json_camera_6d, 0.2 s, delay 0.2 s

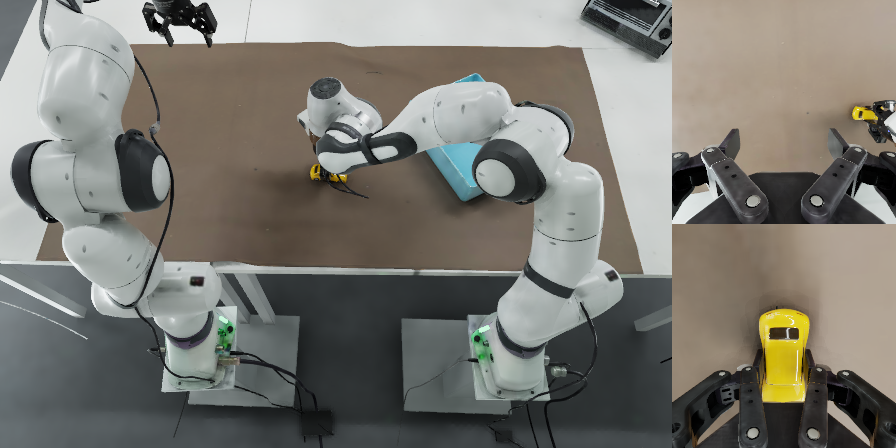R -23 -149 1336, 0 45 90, 11 -89 44, 42. L -334 -413 1081, 7 44 90, 99 5 -10, 88. Camera 1152, -1 -44 -90
{"right": {"position": [-0.023, -0.149, 1.336], "rotation": [-0.994, -0.100, 0.050, 0.112, -0.890, 0.443], "gripper": 0.042}, "left": {"position": [-0.334, -0.413, 1.081], "rotation": [0.092, -0.897, 0.432, 0.993, 0.052, -0.104], "gripper": 0.088}}

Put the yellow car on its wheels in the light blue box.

{"right": {"position": [-0.002, -0.180, 1.284], "rotation": [-0.989, -0.126, 0.076, 0.147, -0.890, 0.432], "gripper": 0.002}, "left": {"position": [-0.334, -0.413, 1.081], "rotation": [0.092, -0.897, 0.432, 0.993, 0.052, -0.104], "gripper": 0.088}}
